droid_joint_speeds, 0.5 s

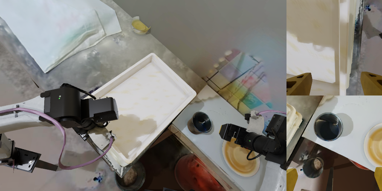R joints -13 77 98 -82 -5 -11, 276 -450 307, 48 -2 -88, -2 -100 1, 94. L joints -66 105 122 -92 -6 57, 166 76 272, 20 -19 -96, -82 50 -27, 58. Camera 0 1 884, 48 -8 -87, 23 -95 22

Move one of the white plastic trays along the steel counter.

[0.00, 0.00, 0.00, 0.00, 0.00, 0.00, 0.00, -0.05, -0.07, -0.31, 0.37, -0.04, -0.08, 0.38]
